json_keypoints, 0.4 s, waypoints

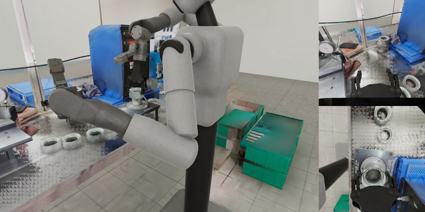R 278 124 158, -4 25 -97, 100 10 -1, 70. L 366 440 186, 89 -36 -27, -37 -93 0, 72. Camera -354 793 450, 55 -75 -37, -80 -60 0
{"right": {"points": [282.4, 93.7, 273.6, 233.2, 120.0, 158.2, 322.6, 128.6, 157.1]}, "left": {"points": [258.5, 483.2, 218.8, 348.5, 397.3, 186.4, 383.0, 483.0, 186.5]}}

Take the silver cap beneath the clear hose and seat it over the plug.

{"right": {"points": [282.7, 91.8, 261.6, 255.2, 118.5, 145.2, 304.1, 123.4, 145.2]}}
